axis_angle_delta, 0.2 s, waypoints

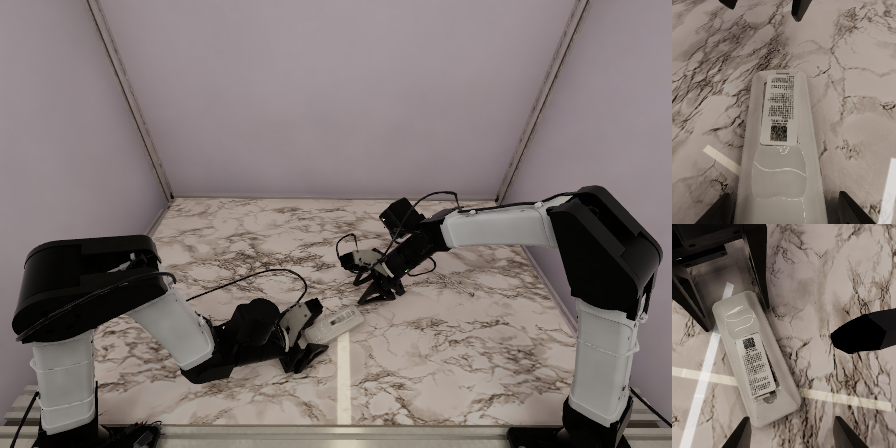R 287 -58 77, -9 66 -75, 99 15 2, 50. L 214 41 13, 45 -74 -50, -86 -52 0, 66. Camera -159 9 644, 77 -1 -64, 0 -100 2

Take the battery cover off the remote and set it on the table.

right position: -1.3 0.3 -1.5; rotation: 0.19 0.24 0.95 16.3; gripper: 5.0
left position: 0.3 -0.2 0.4; rotation: -0.76 0.16 0.63 1.4; gripper: 6.6
